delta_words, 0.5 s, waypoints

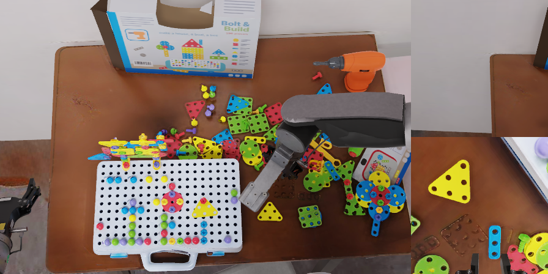R 161 1051 301, 0 100 0, -77 0 64, 24. L -371 921 227, -12 59 80, 99 2 13, 70. Camera 1089, 0 94 34, 100 0 0

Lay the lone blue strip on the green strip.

R left 5 away 6 ccw 2 open 1
